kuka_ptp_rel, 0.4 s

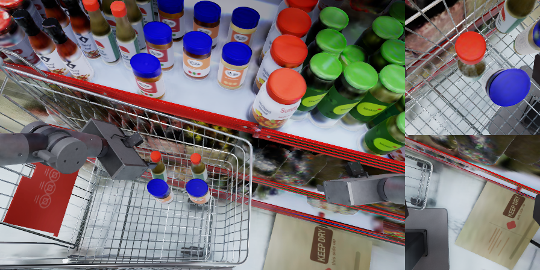R joints 127 -59 -89 -119 42 135 20, 372 -420 -58, 29 0 -96, -1 -100 0, 80. L joints -23 92 57 -89 -157 10 24, 536 46 -125, 19 -47 -86, -85 -51 9, 80. Camera 255 -39 562, 42 -11 -90, -13 -99 6

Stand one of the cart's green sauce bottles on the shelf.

L: PTP_REL {A1 2.04, A2 0.66, A3 -0.05, A4 2.33, A5 0.40, A6 0.13, A7 0.25}
L: GRIP(60.6)
